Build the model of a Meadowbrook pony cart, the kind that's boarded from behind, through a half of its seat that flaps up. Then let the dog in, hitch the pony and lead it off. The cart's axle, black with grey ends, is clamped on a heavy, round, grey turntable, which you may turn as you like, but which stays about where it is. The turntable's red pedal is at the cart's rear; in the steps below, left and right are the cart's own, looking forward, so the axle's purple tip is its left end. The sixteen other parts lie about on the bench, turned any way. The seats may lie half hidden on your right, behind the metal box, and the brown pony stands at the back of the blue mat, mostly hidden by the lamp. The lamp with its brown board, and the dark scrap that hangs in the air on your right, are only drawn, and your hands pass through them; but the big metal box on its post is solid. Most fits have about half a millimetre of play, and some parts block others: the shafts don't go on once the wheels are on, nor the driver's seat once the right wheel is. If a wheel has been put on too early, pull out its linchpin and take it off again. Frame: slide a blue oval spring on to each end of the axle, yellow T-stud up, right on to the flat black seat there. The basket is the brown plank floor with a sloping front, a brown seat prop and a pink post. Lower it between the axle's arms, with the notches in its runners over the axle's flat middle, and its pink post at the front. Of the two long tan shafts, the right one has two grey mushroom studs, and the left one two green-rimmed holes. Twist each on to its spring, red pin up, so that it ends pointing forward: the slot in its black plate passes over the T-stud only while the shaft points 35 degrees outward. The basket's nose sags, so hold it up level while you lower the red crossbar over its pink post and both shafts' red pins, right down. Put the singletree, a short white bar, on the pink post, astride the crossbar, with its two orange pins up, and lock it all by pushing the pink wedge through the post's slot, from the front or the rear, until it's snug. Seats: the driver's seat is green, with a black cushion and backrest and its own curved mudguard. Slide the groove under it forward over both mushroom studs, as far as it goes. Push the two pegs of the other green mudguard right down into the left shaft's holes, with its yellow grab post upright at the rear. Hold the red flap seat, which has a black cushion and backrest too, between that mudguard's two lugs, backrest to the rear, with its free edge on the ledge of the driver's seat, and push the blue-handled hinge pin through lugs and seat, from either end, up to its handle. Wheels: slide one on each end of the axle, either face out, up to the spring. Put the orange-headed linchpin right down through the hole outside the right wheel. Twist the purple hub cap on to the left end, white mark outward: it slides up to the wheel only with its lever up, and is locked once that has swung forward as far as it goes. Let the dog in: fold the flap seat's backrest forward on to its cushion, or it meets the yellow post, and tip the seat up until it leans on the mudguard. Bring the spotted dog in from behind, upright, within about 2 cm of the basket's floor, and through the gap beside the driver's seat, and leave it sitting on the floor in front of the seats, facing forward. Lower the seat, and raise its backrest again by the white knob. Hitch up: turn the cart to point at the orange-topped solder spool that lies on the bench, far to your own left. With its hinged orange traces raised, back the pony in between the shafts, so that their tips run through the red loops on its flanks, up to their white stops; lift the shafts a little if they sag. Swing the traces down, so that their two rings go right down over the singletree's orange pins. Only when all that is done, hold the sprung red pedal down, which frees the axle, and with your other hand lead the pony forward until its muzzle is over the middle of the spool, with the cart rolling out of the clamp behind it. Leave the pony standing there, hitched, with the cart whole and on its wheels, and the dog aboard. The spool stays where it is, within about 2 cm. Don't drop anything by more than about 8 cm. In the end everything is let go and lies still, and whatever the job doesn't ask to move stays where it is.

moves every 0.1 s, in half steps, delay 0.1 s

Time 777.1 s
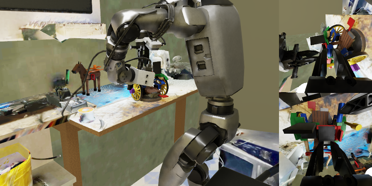C517 R507541480498600498417497444014e544473496 L510549465556523579481597486012e492501407

R511486488530504521500
R510492490525504518500
R510496492518504512500
R508498493512504509500
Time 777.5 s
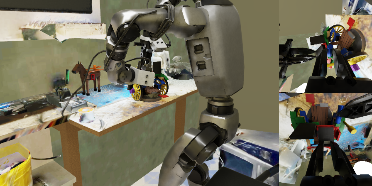C517 R508539478487598513418497444014e545466491 L510549465556523579481597485012e492501407

R508498493512502509500
R508498493511502506500
R508498493511502506500
R508500493511504506500
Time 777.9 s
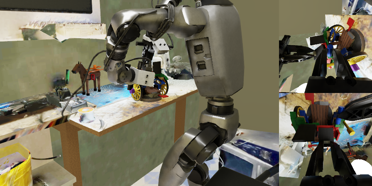C517 R509538477482596521417497444014e545464487 L510549465556523579481597485012e492501407

R508500493512502509500
R508500493512502509500
R508500493510502508500
R505500497507504506500
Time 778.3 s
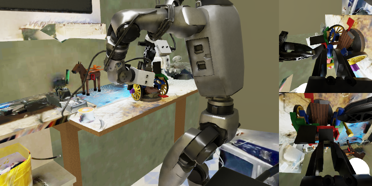C517 R510538476477593528418497443014e545463483 L510549465556523579481597485012e492501407

hold
hold
hold
hold
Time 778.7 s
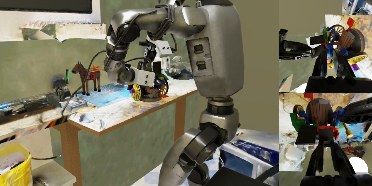C517 R510538475476592531417496444014e544463481 L510549465556523579481597485012e492501407

R500502500500500498514
R500502500500500498507
hold
hold
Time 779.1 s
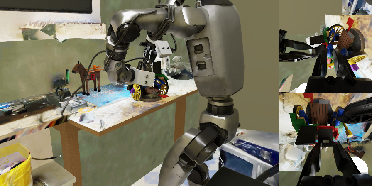C517 R510538475476592531417496445022e544463481 L510549465556523579481597485012e492501407

hold
hold
hold
R502490502497500497493
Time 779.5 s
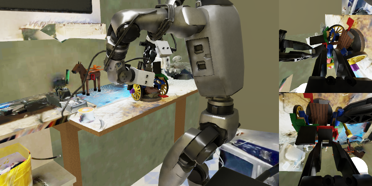C517 R510538475476592530417497445021e545462481 L510549465556523579481597485012e492501407

R499478504495500497493
R497468505493500496495
R495472503
R492484507484496490500
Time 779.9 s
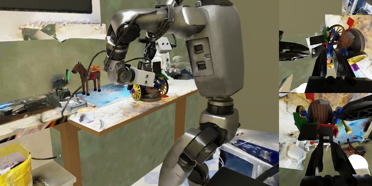C517 R510534476479594527416497446014e546462485 L510549465556523579481597485012e492501407

R489492512473496482500
R484496519464496478500
R482498519466494478500
R482500517465494480500
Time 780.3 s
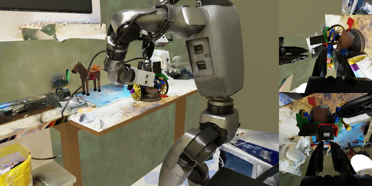C517 R509534478490599511416497446014e547464492 L510549465556523579481597485012e492501407

R483502515469494483500
R486498509476496489500
R489500502489496496500
R493502494494496501500
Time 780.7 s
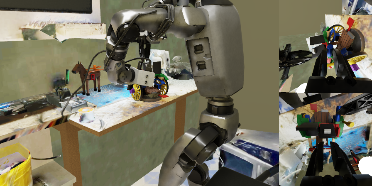C517 R507536481501600494416498446014e546471499 L510549465556523579481597485012e492501407

R495508493
R497510493
R495506495
R500500492
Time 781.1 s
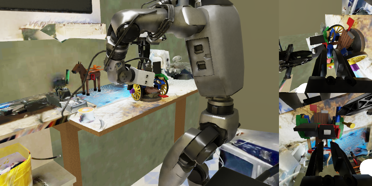C517 R507538481502600492417497445014e546473499 L510549465556523579481597485012e492501407

R503498488
R503496486
R501492488
R501492486
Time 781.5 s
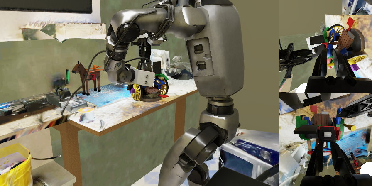C517 R508538480502600493417498444014e546473499 L510549465556523579481597485012e492501407

R503492484
R504492482
R504492482
R502490482
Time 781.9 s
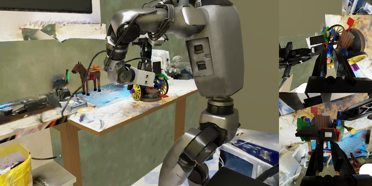C517 R509538478502600494417498444014e546471498 L510549465556523579481597485012e492501407

R502490482
R502490482
R503492484
R501492488
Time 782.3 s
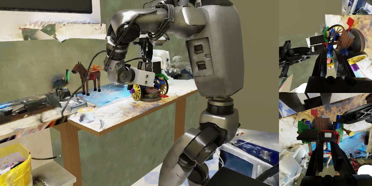C517 R510538477502600494417498444014e546471498 L510549465556523579481597485012e492501407

R498492489
R498494489
R498494489
R498494489
R498494489
R498494489
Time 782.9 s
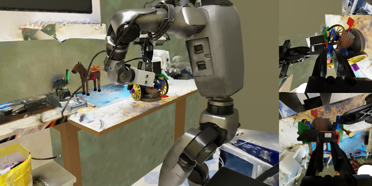C517 R510538477502600494417498445014e546470498 L510549465556523579481597485012e492501407

R498494491
R500496492
R501498494
R501498496
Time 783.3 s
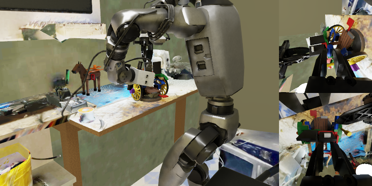C517 R510537476501600493417496445014e546470497 L510549465557523579481597485012e492501407

R501498496
R501498496
R501498496
R501498496
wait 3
R498496502505502497500
R495492505509502496500
R490490506511504496500
R490490510513506499500
R491492512508506500500
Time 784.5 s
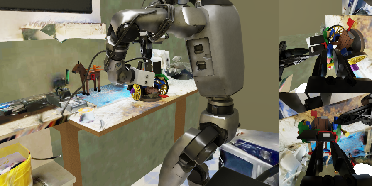C517 R509535475503600497417501444014e546469496 L510549465556523579481597485012e492501407

R493492513506506499500
R495490513504504501500
R495490513504504501500
R496490511
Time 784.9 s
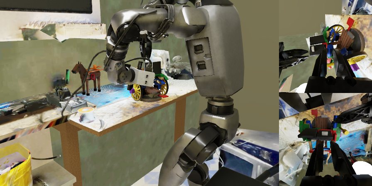C517 R509534476504600498417502445014e545469495 L510549465556523579481597485012e492501407

R496490511
R494490511503504503500
R494490511503504503500
R496490511503504503500
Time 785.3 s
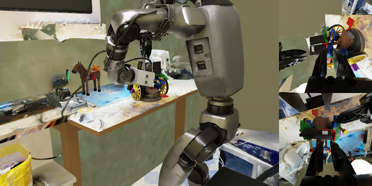C517 R509532476504600498417502444014e546468495 L510549465556523579481597485012e492501407

R496490511503504503500
R496490511
R496492509
R496492511
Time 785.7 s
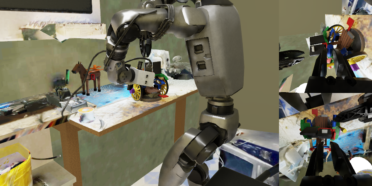C517 R509531476503600498417502444014e546467495 L510549465556523579481597485012e492501407

R496492511
R496490511502506500500 L500500498
R496492511502506500500
R494494511
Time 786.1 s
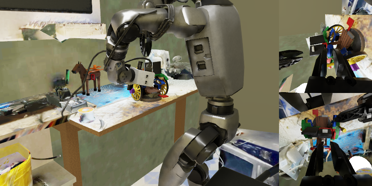C517 R509530476504600498417502445014e547467495 L509549465556523579481597485012e492501407

R496496511503504503500
R496498511503504503500
R496500511
R496500511
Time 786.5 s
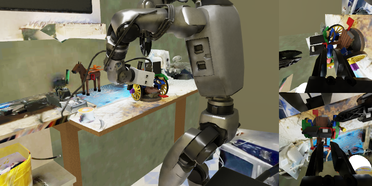C517 R509529476504600498417502445014e547467495 L509549465556523579481597485012e492501407

R496500511
R496500511
R496500511
R496500511
R496500511
R496500511
R496500509
R497500505
R499500506
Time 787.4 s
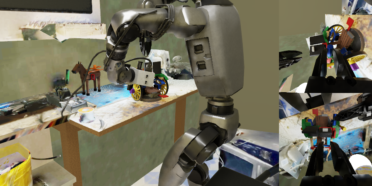C517 R509529477504600498416502445014e547467495 L509549465556523579481597485012e492501407

R499500504
R499502504
R499502504
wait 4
L498500502500500500490
L497500503
L499500504500500500514
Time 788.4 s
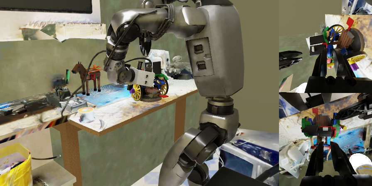C517 R508529477503600499416502446014e547467495 L509549465556523579481597485012e492501407

L501500504500500500512
L500498502500500500510
L500500502
hold
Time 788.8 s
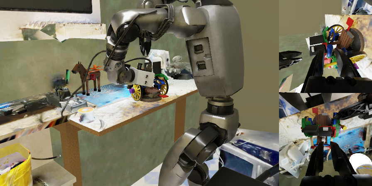C517 R508529477503600499416502446014e547467495 L509549465556523579481597485024e492501407

hold
L495496495
L490494488
L489494483
L489496483
L489496483
L491496486
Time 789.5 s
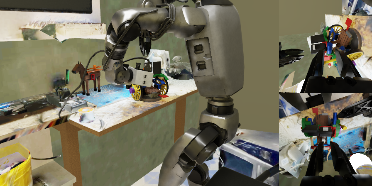C517 R508529477503600499416502446014e547467495 L508548462556523579482597485024e493500406

L492496488
L494496490
L492496490
L492496490
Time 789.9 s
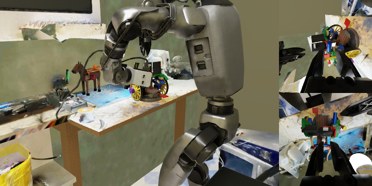C517 R508529477503600499416502446014e547467495 L506548460556523579482597485024e493499405

L494496490
L493498492
L495498493
L495498495
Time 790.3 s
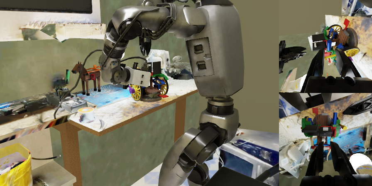C517 R508529477503600499416502446014e547467495 L506547459556523579481597485024e493499405

L495498493
L493498492
L493498492
L495498493
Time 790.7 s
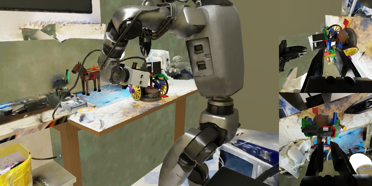C517 R508529477503600499416502446014e547467495 L505547458556523579482597485024e493499404

L495498493
L493498492
L493498494
L493498494
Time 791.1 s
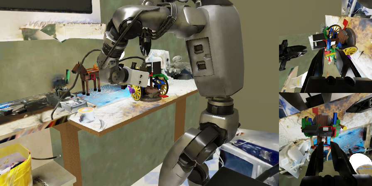C517 R508529477503600499416502446014e547467495 L504547456556523579482597485024e494498404

L495498495
L497498497
hold
hold
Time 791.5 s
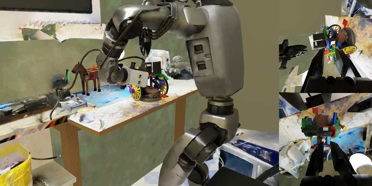C517 R508529477503600499416502446014e547467495 L504546456556523579481597485024e494498404

hold
R509494508 L492494500498502508500
R515490516 L487488503496502511500
R522486521 L483484502495504515500
R522486521 L485482505493504513500
R524486522 L485482505493504513500
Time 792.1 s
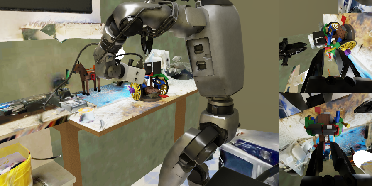C517 R511527481503600499415502447014e550465497 L500544456555530578473595483024e494496403

R521490519 L489484504494504511500
R521488519 L488488508496504511500
R521488519 L488490510495504513500
R522486521 L485488513495504515500
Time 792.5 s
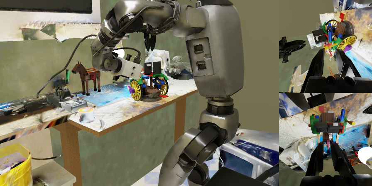C517 R514526484503600499415501447014e553464500 L498542457554536576467592480024e495494402

R524486520 L485488513495504515500
R524486520 L483488513495504513500
R521488517 L485490511496502511500
R521490517 L484492517495502513500
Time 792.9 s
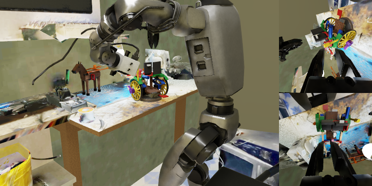C517 R518523488503600499415501447014e558462503 L496540459553543573459588477024e494492403

R522488519 L485494523495504515500
R524486522 L482494529495504515500
R524486522 L482492529497504516500
R524486520 L482492529497502514500
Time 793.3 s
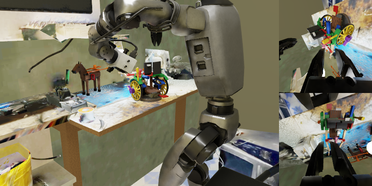C517 R521521491502600499415501448014e562461504 L493540462551550570452584475024e494491405

R521488517 L484492525497502512500
R514494509 L485492530497502514500
R508498502 L487494534496504518500
L488494538494506519500
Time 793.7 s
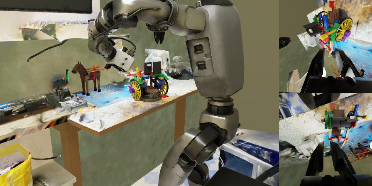C517 R524519494503600499415502447014e565461506 L491540466547558567444578473024e492491409

L487494540494506519500
L487494540493504521500
L490496539493504523500
L492496539491506523500
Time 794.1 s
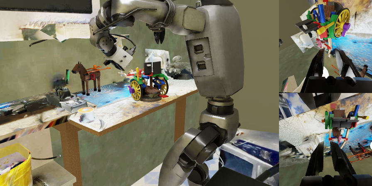C517 R524519494503600499415502447014e565461506 L489541471542567561433568470024e491490413

L495494534494506517500
L494494536494504517500
L490494537494504517500
L491494541494506519500
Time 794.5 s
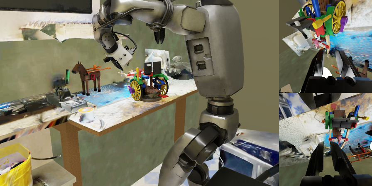C517 R524519494503600499416502446014e565461506 L488542475537574556426560469024e490489417

L490494539496504520500
L490494539496502520500
L491494541496504520500
L491492543496504520500
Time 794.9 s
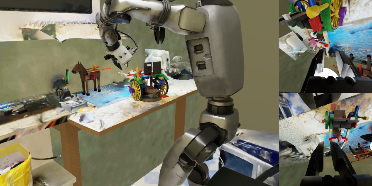C517 R524519494503600499416502446014e565461506 L487543481529582549418548469024e490488424

L489492543496504520500
L490492535499502514500
L491494533499500514500e502504527
L492496535497500516500
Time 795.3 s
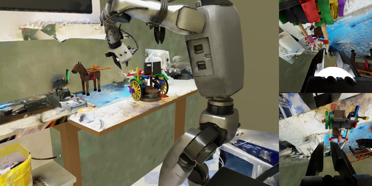C517 R524519494503600499416502446014e565461506 L485544486522586545413539468024e490488431

L495496542496504518500
L493496541496502520500
L492492535499502516500
L495492534499502516500
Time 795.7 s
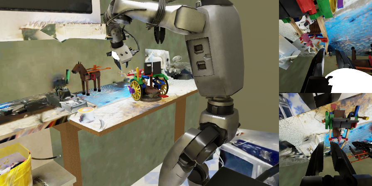C517 R524519494503600499416502446014e565461506 L485546491515590541409529469024e491488436

L495494532499502516500
L497496532496502518500
L495496532499500516500
L496494530499500514500
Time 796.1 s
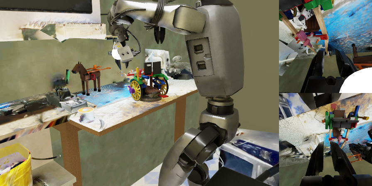C517 R524519494503600499416502446014e565461506 L485547495508593537407520470024e492489441

L496494526499500512500
L498492520500500508500
Re500492492 L498492520500500508500
Re500492492 L498490520502500509500
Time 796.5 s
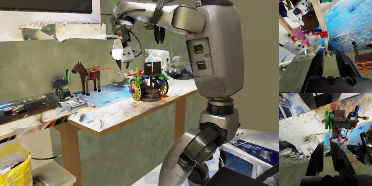C517 R524519494503600500416502446014e565461506 L485548498503594535406514470024e494489445

L502492521502502511500
R498504498 L500490520502502509500
L504492521500502508500
L502490519500500508500
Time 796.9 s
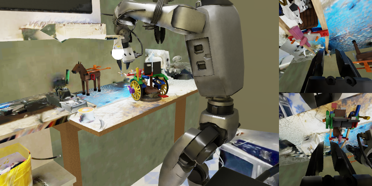C517 R524519494503600500416503446014e565460505 L485549499500594534405511471024e494489446

L499490516501500506500
L499490516503500507500
L499490516503502507500
L499490516503502507500
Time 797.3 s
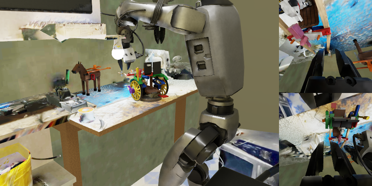C517 R524519494503600500416502446014e565460505 L485549501497594533405507470024e496490449

L502492517501502506500
L499490516501500506500
L497490514500500508500
L497490514500500508500
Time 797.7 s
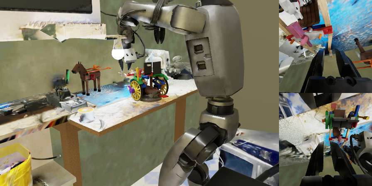C517 R524519494503600499416502446014e565460505 L486550502496595532404506471024e497490450

L499490516503500507500
L501490516503500507500
L497490514503500507500
L499490512
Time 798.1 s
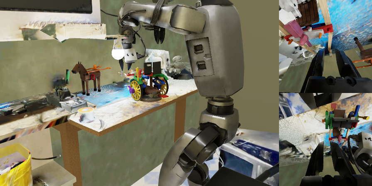C517 R524519494503600499416502446014e565460505 L486550503493595531404503472024e497490451

L498488510
L498488510
L498488510
L498488510
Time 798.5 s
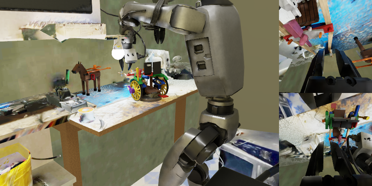C517 R524519494503600499416502446014e565460505 L486550503493595531404502472024e498490452

L498488510
L498488508
L498488508
L498488508
L500488510
L500488510
L500492508
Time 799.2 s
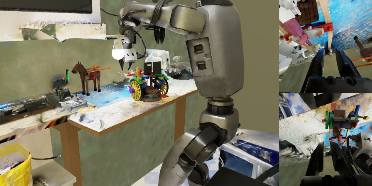C517 R524519494503600499416502446014e565460505 L486550504492595531404501472024e498490452

L499492506
L499492506
L499492506
L499492506
L499492506
L499492506
L499492506
L499492506
L499492506
L498496508
L498498508
L496500507
L497502505
L497506505
